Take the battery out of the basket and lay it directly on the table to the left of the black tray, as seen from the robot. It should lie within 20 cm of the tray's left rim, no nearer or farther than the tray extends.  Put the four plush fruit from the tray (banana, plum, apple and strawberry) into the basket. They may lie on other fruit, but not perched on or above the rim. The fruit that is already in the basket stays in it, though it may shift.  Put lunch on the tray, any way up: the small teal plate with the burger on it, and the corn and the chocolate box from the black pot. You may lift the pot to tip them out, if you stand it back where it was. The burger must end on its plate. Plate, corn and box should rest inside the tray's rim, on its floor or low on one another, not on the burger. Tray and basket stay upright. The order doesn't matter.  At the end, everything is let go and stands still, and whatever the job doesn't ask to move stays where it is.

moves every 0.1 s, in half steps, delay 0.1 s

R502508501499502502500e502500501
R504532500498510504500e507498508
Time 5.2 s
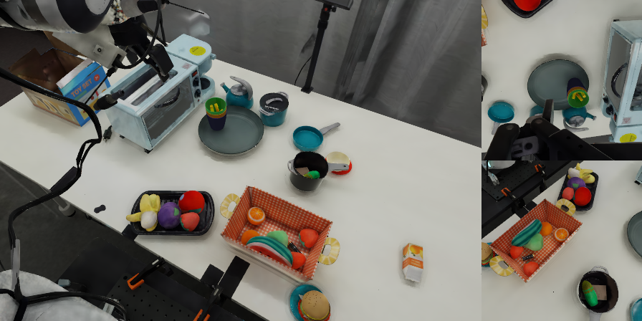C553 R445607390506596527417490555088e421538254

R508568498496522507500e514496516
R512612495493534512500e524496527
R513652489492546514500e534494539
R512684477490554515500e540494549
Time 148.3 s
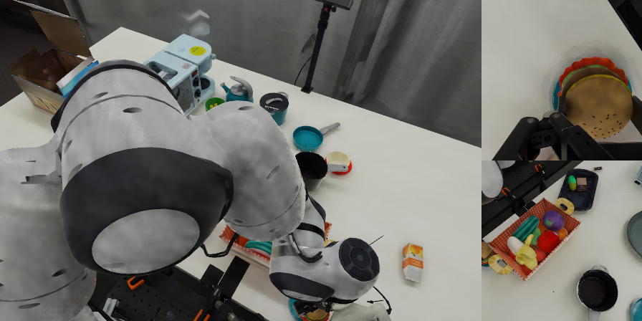C553 R542709291499600500408499461064e471553291

R474486506
R478492504
R481498501
R488502501
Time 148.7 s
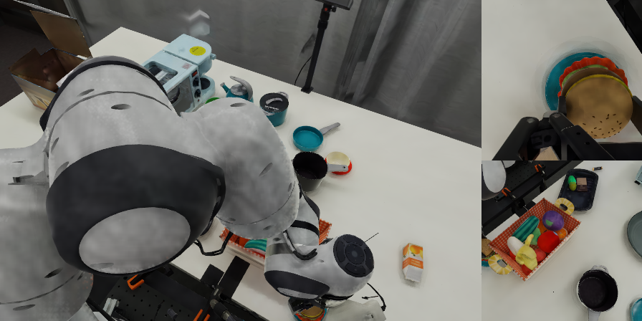C553 R538709292498600500408498461064e470552291

R494506503
R495512504
R496512503
R496512503
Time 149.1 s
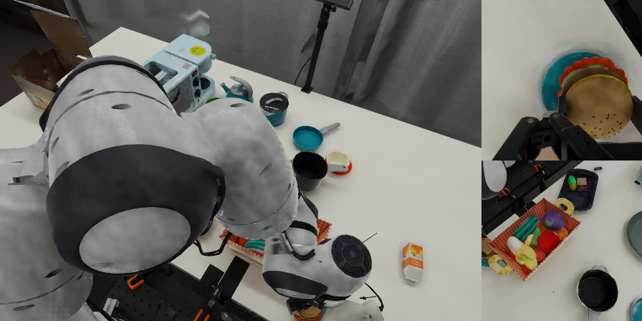C553 R538709292498600500408498461064e470552291

R495510502
R495510502
R495510502
R495510502
R495510502
R495510502
R495510502
R495510502500502496514
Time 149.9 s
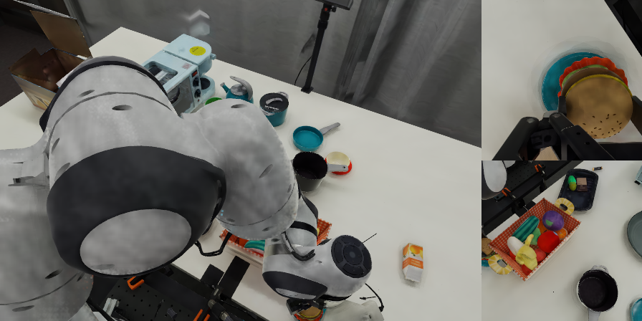C553 R538709292498600500408498461064e470552291

R495510502500502496512
R495510502500502496512
R497508501500502496506
R504506497
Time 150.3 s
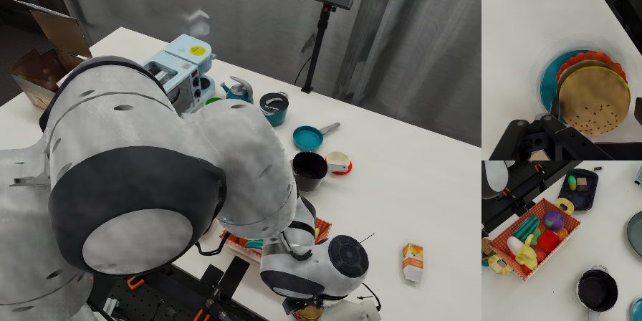C553 R537710293499600500408499462076e470553291

R506502497
R506500497
R505498498
R504498500
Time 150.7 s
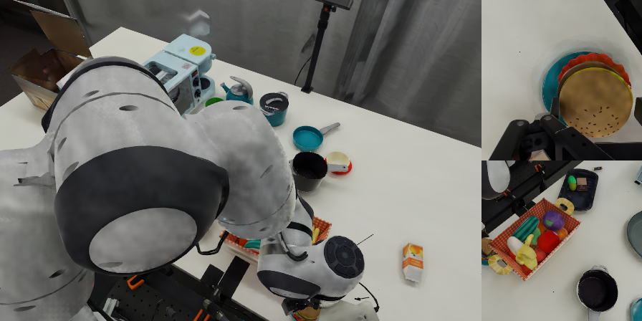C553 R537710292500600500407500462076e471553291

hold
hold
R509458505499500502500
R515420506498500504500
R542418511491502518500
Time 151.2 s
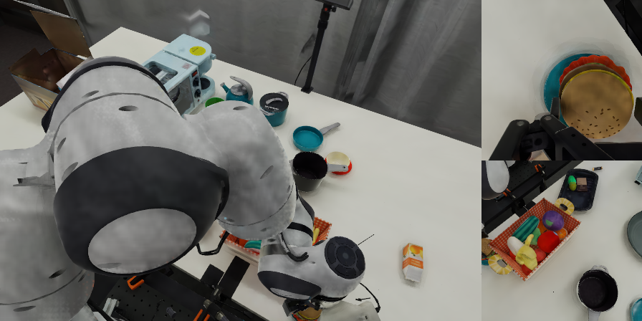C553 R539708291500600499408500461076e470552290

R560430519488506530500
R554454513488506527500
R549480501481506531500
R535500489475504539500
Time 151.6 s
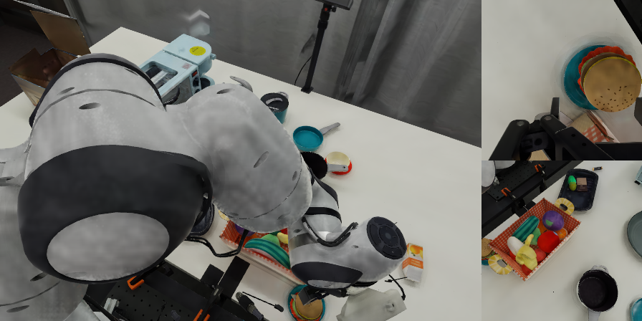C553 R545699296490600499408490462076e469551290

R524512485471504546500
R524512481467504548500
R527516483467504548500
R528518486467504548500
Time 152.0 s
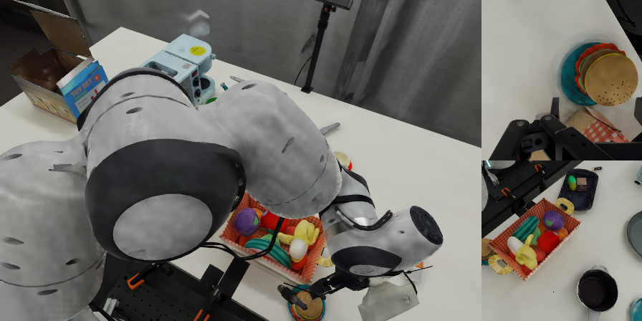C553 R547699297467594491413466465076e478561296

R538524493469506549500
R544528494470508547500
R543524491474506536500
R541524490478506529500
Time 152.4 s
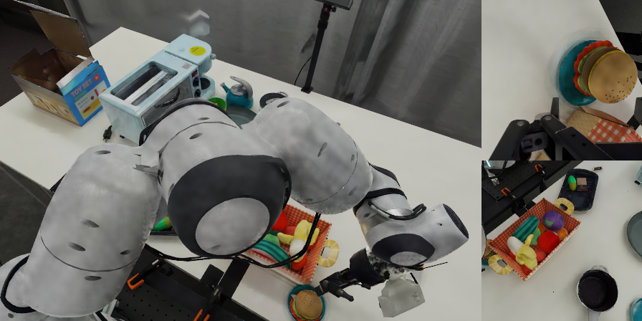C553 R550703298447583485422445470076e489574300

R536518492481506524500
R531510496482506520500
R530504500484506517500
R527502501485506515500
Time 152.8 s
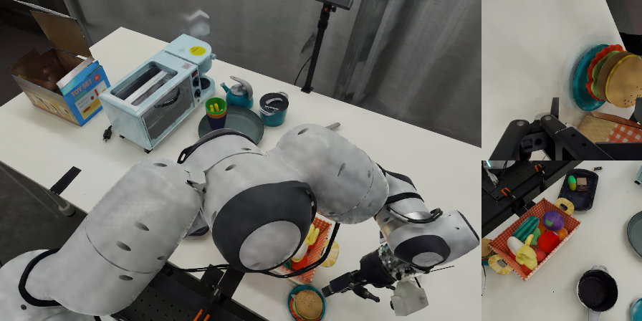C553 R554706298439577483428436473076e497587300

R524502502486506513500
R522502501486506513500
R521502500486506513500
R515498497486506509500
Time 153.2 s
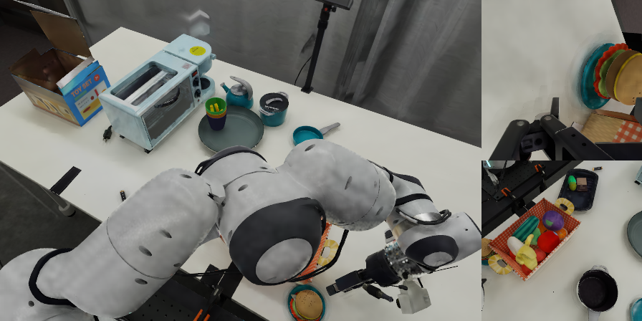C553 R556708299435574482431433474076e500593299

R511496497487506507500
R506492497489506503500
R504488497489504503500
R502486496489504503500
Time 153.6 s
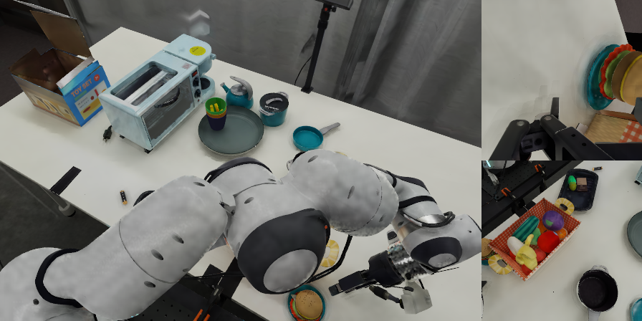C553 R557709299433572482432431475076e502598298

R500486496489504503500
R503490495490504502500
R502494492491502500500
R502498492494500499500
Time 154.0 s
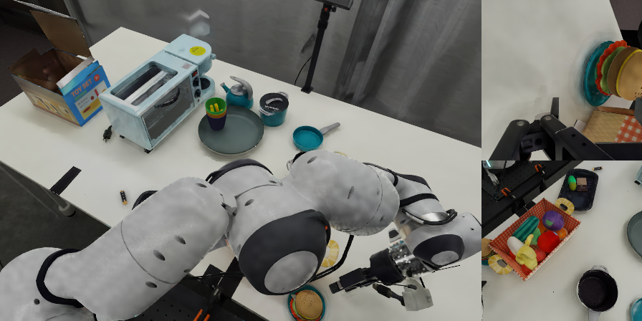C553 R557708300432571482432430479076e502599298

R500498491
R500498491
R500498491
R500498496
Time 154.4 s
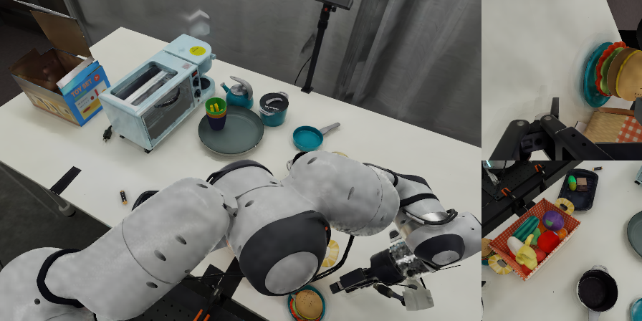C553 R557708299432571481432429480076e503600297

hold
hold
hold
R492510498500500500460
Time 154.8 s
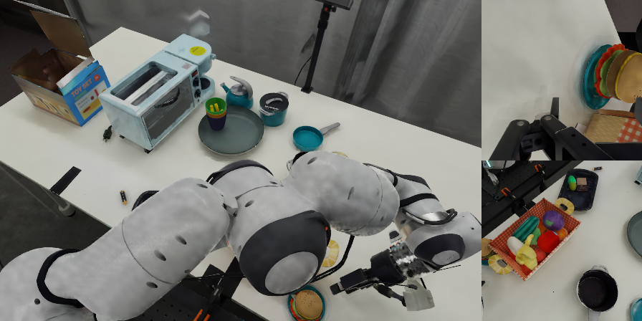C553 R558708299432571480432429480076e503600297

R488522498500500500460
R481534497500498500460
R478544495500498500460
R475550496501498498460
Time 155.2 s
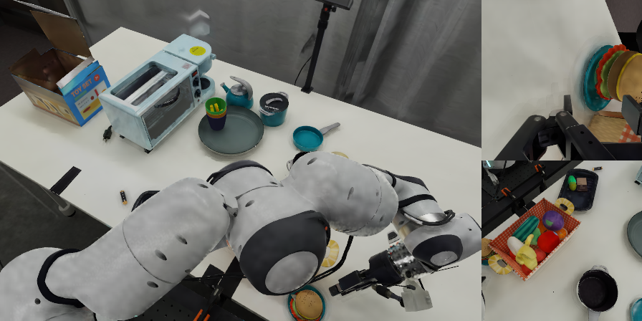C553 R556710298432570479433428481046e503600298

R475550496503500499466
R480536499503500499476
R480530499504500497485
R481528501505500498494
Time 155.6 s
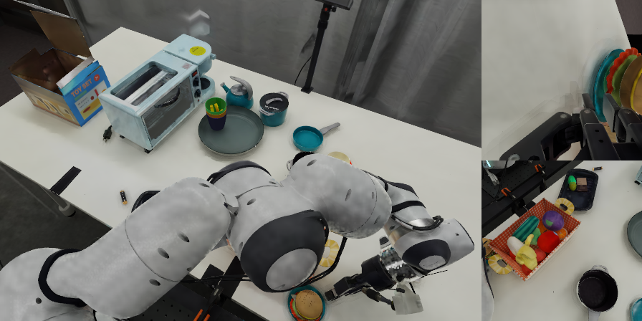C553 R554715297431569478433428482012e502602299

R483522502506500497500
R480516503505500498500
R478512504505500498500
R478508504506500497500
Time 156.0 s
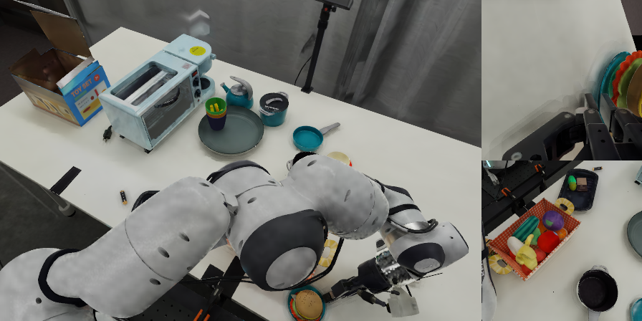C553 R552717296431569478433428482012e502601299

R474508502506500497500
R470508500506500497500
R469508499505500498500
R474508502507500499500
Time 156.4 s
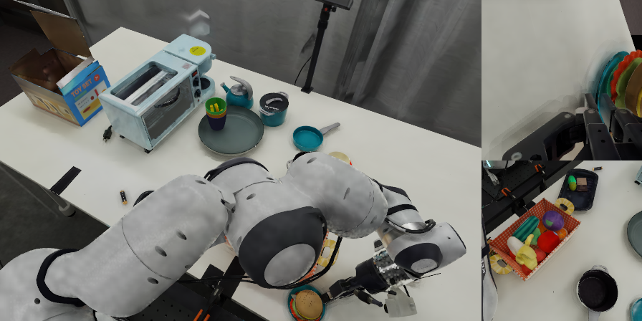C553 R551717296431569478433428482012e502600300

R478508502508500498500
R483508502506500497500
R485508503506500497500
R486508504506500497500
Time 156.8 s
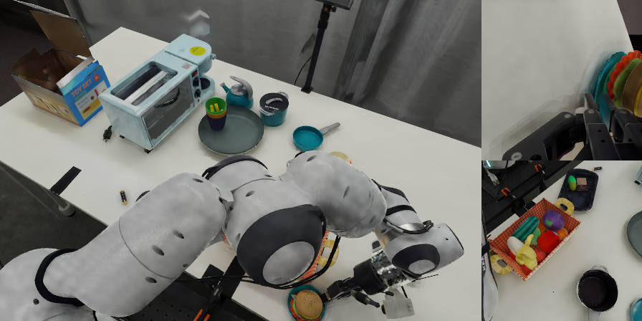C553 R549717296431569478433428482012e501599300

R486508504506498497500
R486508504505500498500
R486506504
R488506505
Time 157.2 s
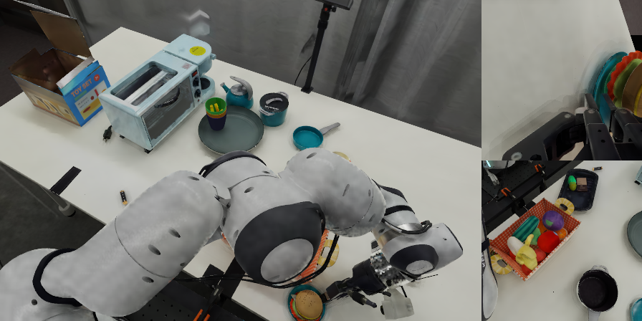C553 R549717296433571479432429480012e500597300

R492506502
R496506500
R498506499
R500506500
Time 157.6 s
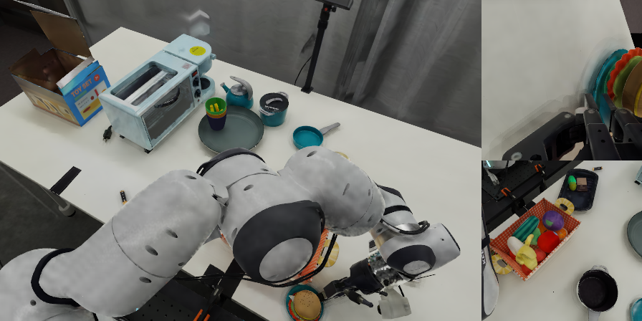C553 R548717296432571480432429480012e500596300

R501506498
R501506498500500500488
R501506498500500500488
R501504498499500502491
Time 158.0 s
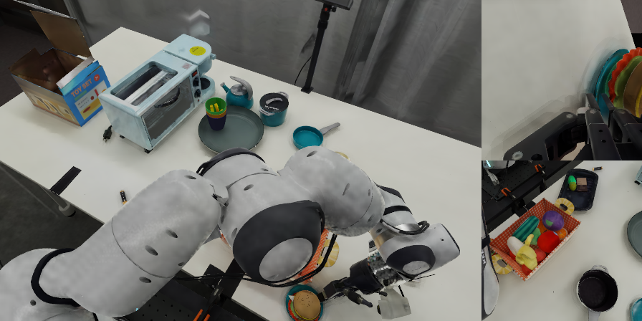C553 R548718296433571480432430480006e500596300

R503502499499500502495
R503502499499500502495
R503502499499500502495
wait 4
R506484492497502510495
R510466485494502520495
R512448477493498526495
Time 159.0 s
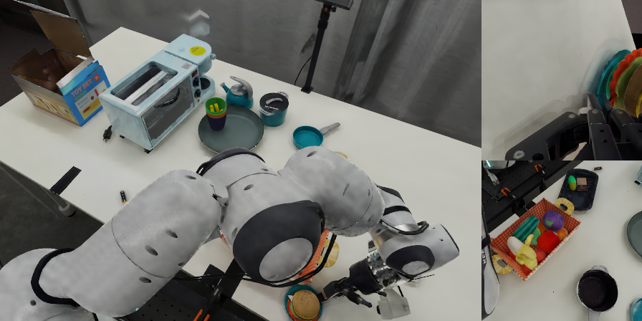C553 R546717296431569480434428480005e501596299

R523436469490496527495
R525450475492494519500
R523466483493496512500
R519480490495496509500
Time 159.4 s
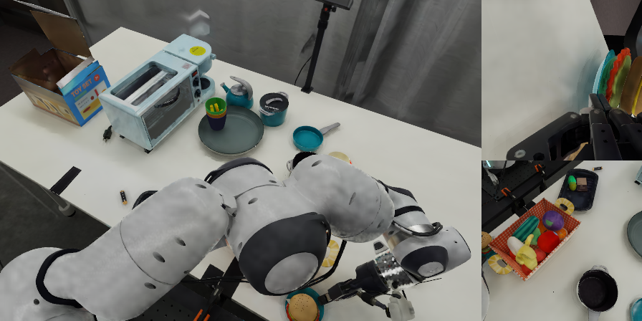C553 R547711293426563478440422481003e502599297

R513486493494496508497
R513486493494496506497
R513486493494498506497
R514486496
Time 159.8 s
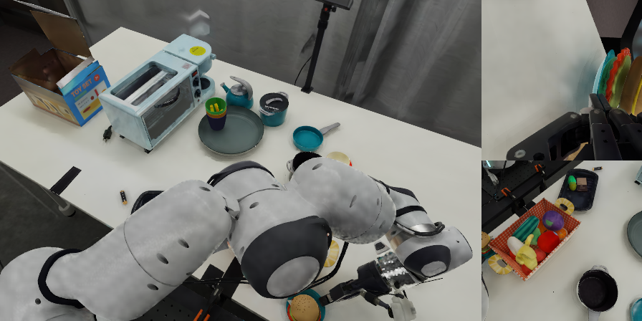C553 R547711292424561476442420481003e503601297

R516486500
R518488505
R514488508
R510492507
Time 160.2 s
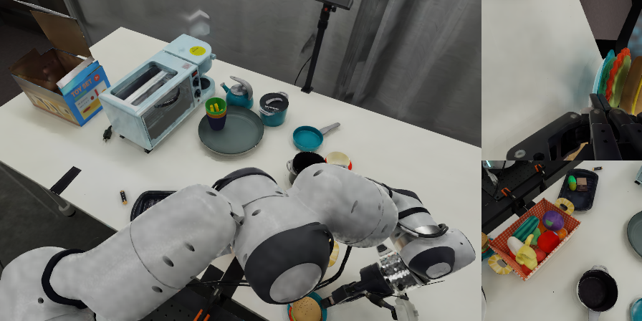C553 R549709292423559476443420482003e504603296

R503496506
hold
R496502500
R496502500
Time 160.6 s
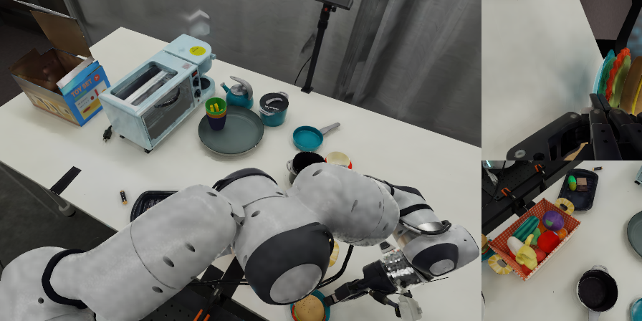C553 R550709292424560476443420482003e504603296

R496502500
R496500500
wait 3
R499476488499490506497
R502452479496482512497
R502422479496472516497
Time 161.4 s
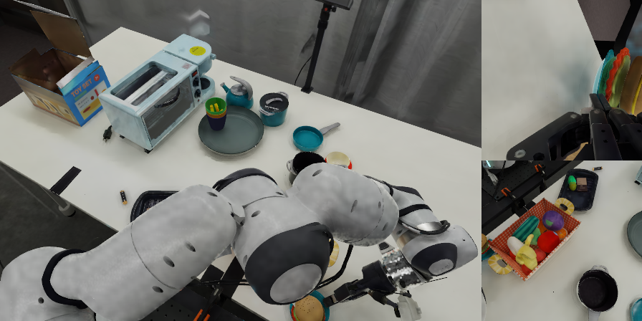C553 R549707291423557473445418482003e504603296

R506404485496464516497
R502392501498458512497
R497386514499454511497
R474392536502454510497
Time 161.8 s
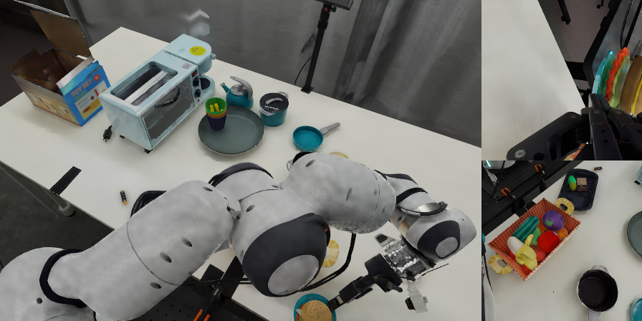C553 R550696288425551458454414478003e502601299

R450398551502454508497
R429422557502460508497
R415442557503466506497
R421464546504474505497
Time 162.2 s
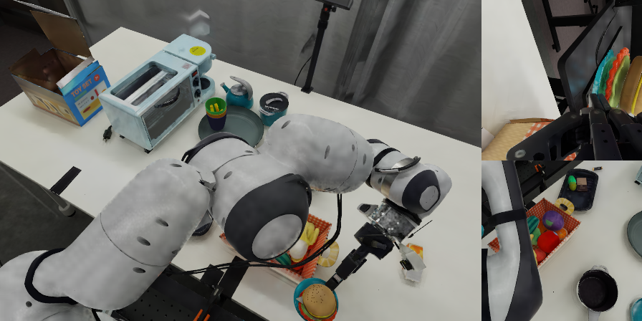C553 R544682298435548440463412470003e494590307

R423480543505478503497
R424490541506482501497
R430494537507486499497
R427494543505486498497
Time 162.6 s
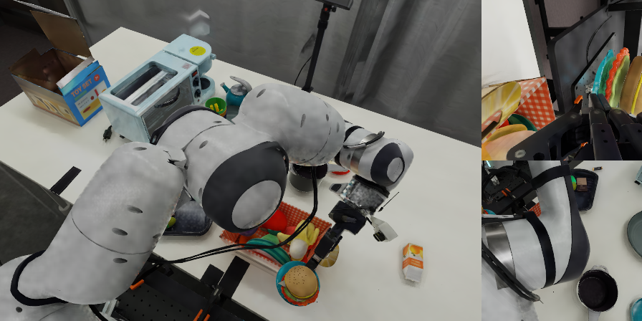C553 R533680307441546434469411466003e486582312

R425494546505486498497
R431494545504488497497
R430496546504486497497
R429496548504486497497
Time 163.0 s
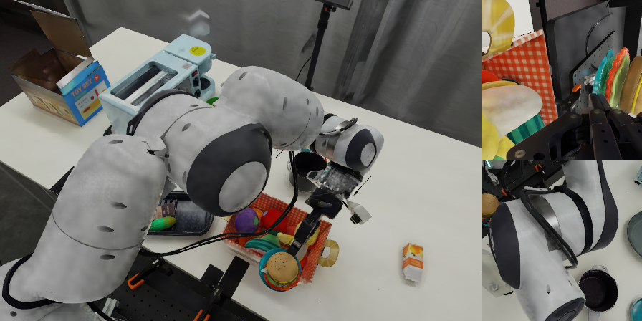C553 R523679315446546430471411464003e480578314

R435498545506486497497
R432498547506484497497
R431498549506484497497
R435496545504484497497
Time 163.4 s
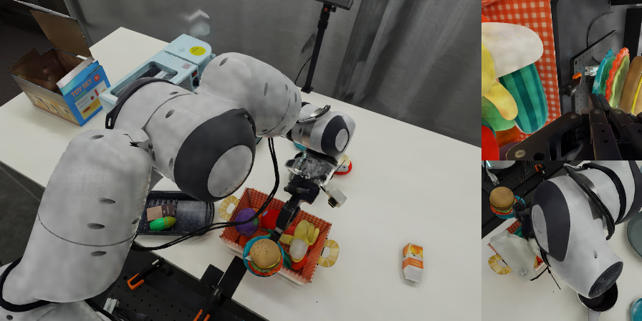C553 R513680323451547426474412461003e474575316

R433496546504484497497
R432498547504482497497
R438500544504484497497
R435500545505482498497
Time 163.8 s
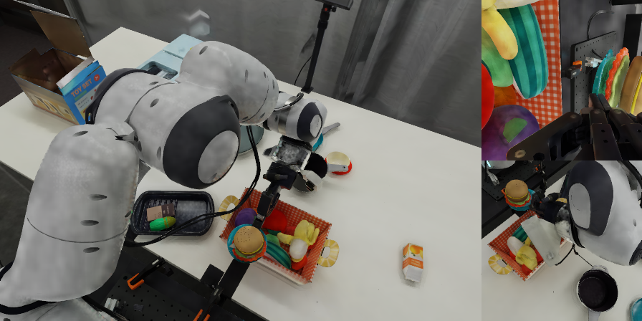C553 R502679332458546422478411459003e469573319

R434500546505482498497
R439498542505484498497
R437498546504482497497
R435498549504482497497
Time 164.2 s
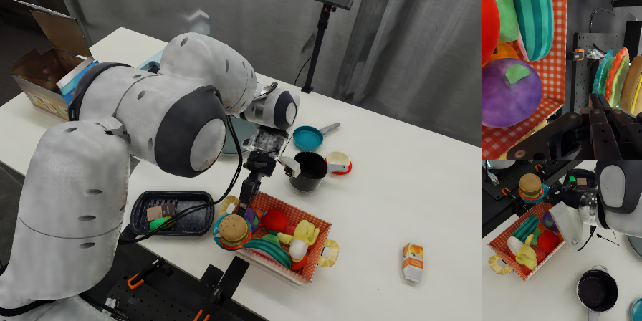C553 R492680339466547419482412457003e464572322

R440498545504482497497
R436498547504482497497
R435500549504480500497
R442500549504482500497
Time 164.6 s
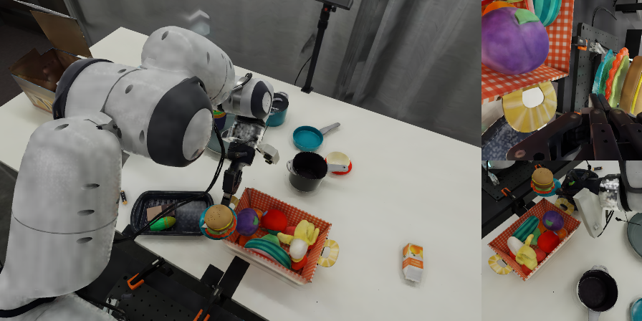C553 R482680347474547416486412455003e459572324

R440502552504480500497
R439506558503480499497
R445508557503482499497
R444518558503482499497
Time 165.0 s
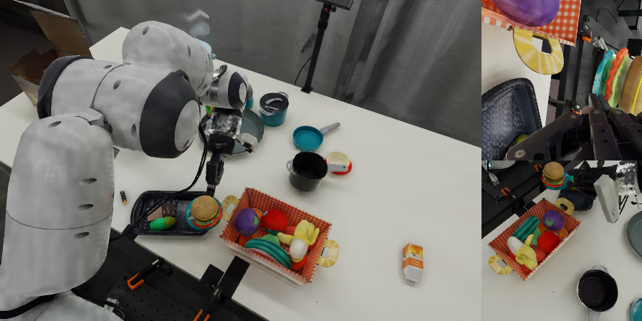C553 R472680353482548414490412453003e454572326

R443526560501482498497
R447530556500482500497
R454548552500484500497
R457564550502484501497
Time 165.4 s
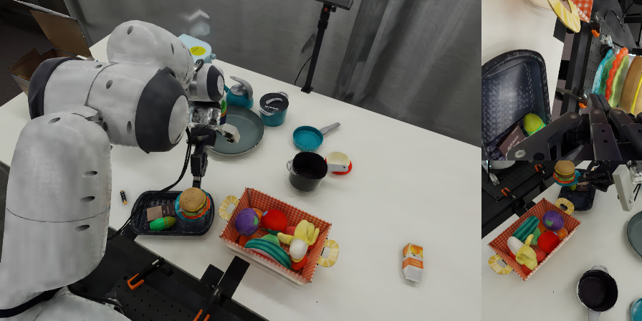C553 R462683361492550414495413450003e449576330

R470566543502488501497
R480582537504490500497
R487590532506492501497
R495580527506496501497
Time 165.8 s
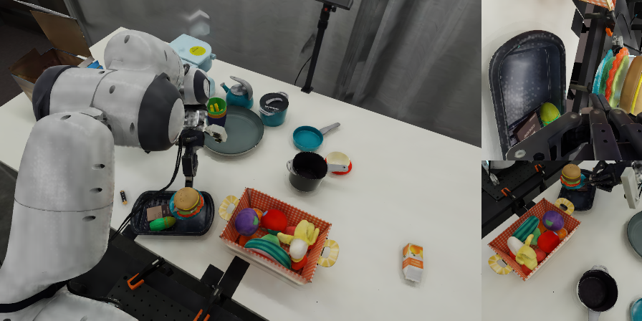C553 R457692365498551414499414449003e447582334

R498576521509498500497
R501568519511500501497
R502560517512500499497
R501550514511500501497
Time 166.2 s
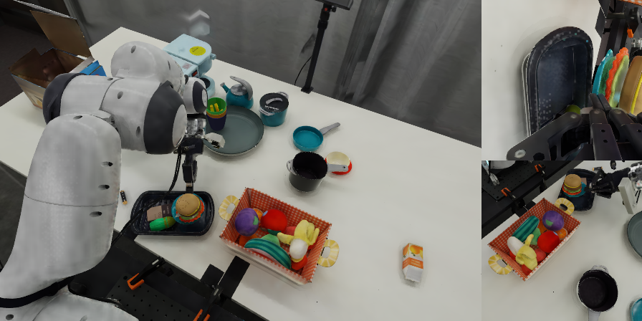C553 R456701366499553415499415447003e447586336

R502542510509500500497
R501536507509502500497
R501534503509502500497
R502532501509502500497
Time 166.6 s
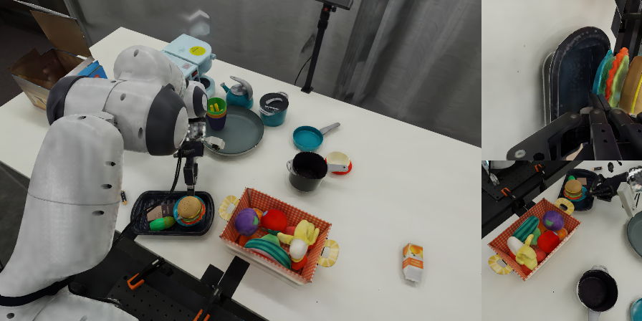C553 R456707368500557418499418443003e447588337

R503528499508502502497
R503526499506502501497
R503526499506502501497
R503522499
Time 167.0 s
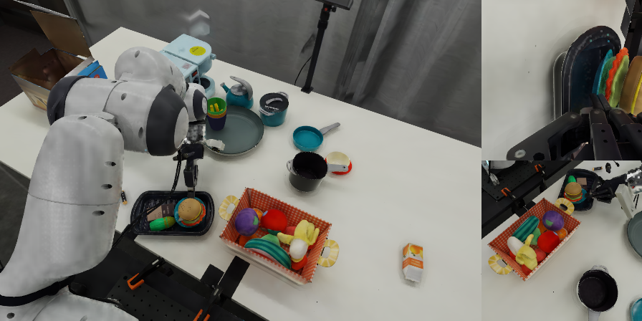C553 R456709368500559419499419441003e447588337

R501518498
R502514496
R503512499
R503510499
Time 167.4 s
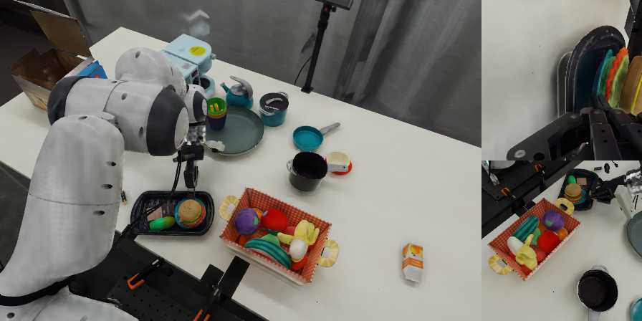C553 R456710368500559419499419441003e447588337

R503510499
R503508499
R501506498
hold
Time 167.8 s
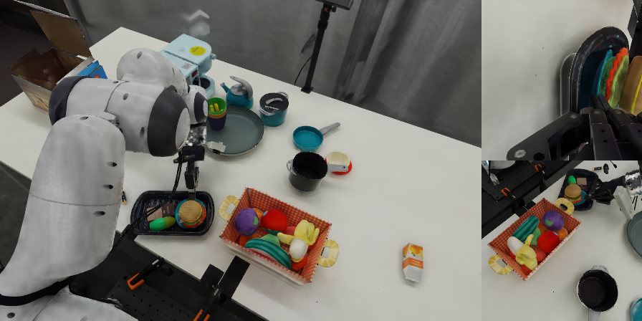C553 R456712368499560420499420440003e448588337

hold
hold
hold
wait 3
R502492501500498500514
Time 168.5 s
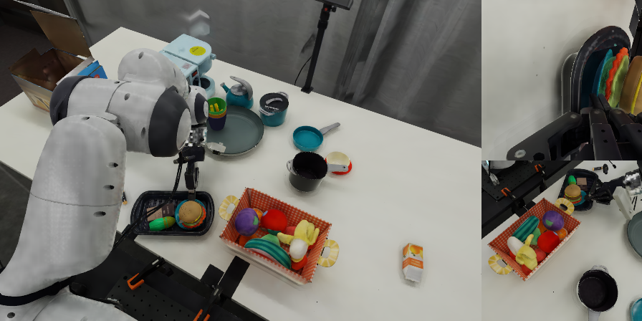C553 R456712368499560420499420440003e448588337

R501486503500500500510
R500484509500500500508
R500482518
R498462524
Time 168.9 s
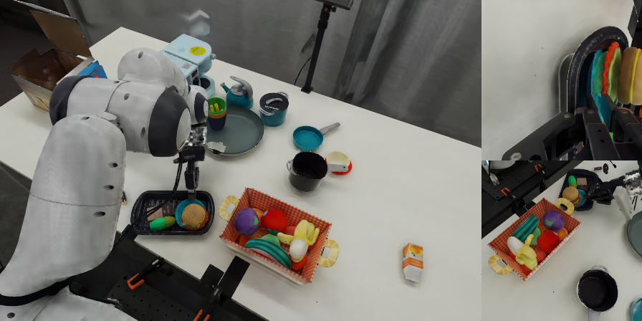C553 R456711368499560420499420440012e448588337

R499440531
R499420531
R499406531
R498420524
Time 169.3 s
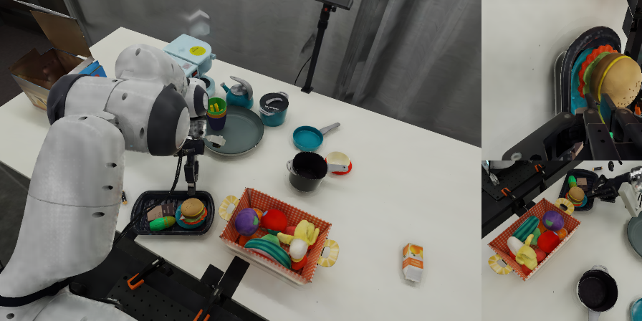C553 R456704372499561421499421439012e448586336

R499440515
R499464506
R497480501
R496486498
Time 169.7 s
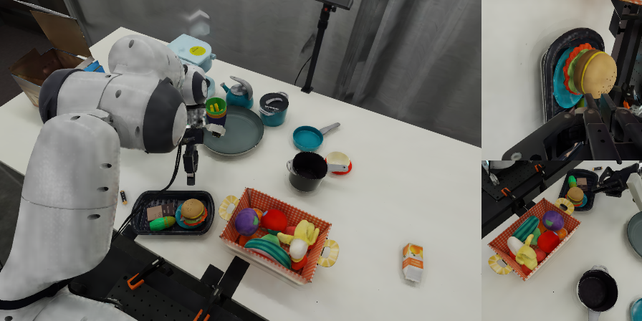C553 R457698374500562421498421438012e447583335

R496488498
R496490503
R495492504
R495496504
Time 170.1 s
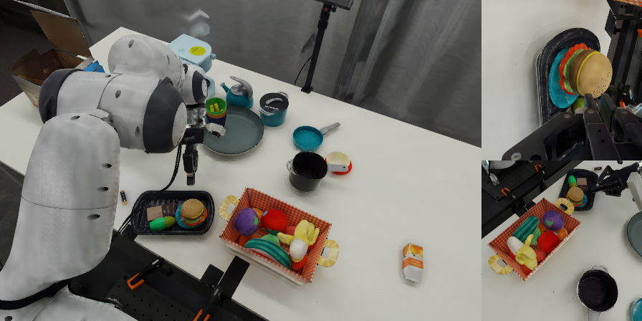C553 R457697374500560420498420440012e447583335

R496500503
R497502501
R497502501
R497504501
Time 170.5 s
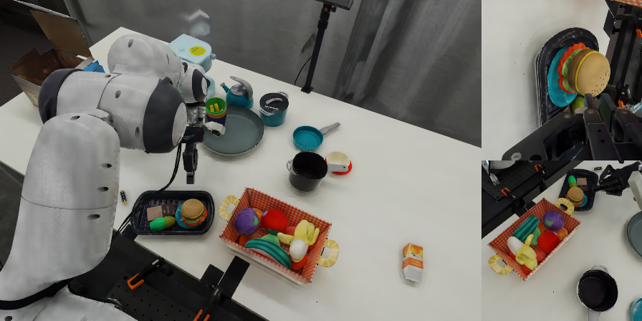C553 R457696374500560420499420440012e447583335

R497504501
R497504501
hold
hold
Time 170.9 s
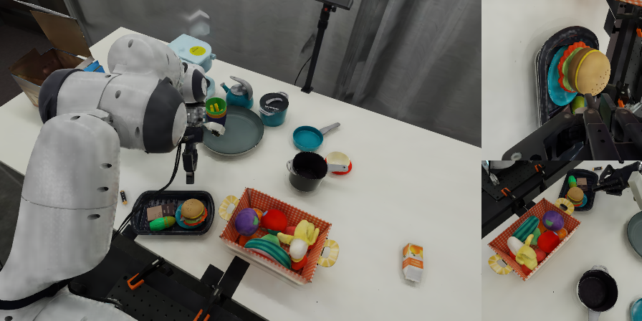C553 R456697374499560420499420440012e447584335

hold
hold
hold
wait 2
R502458505500500500540
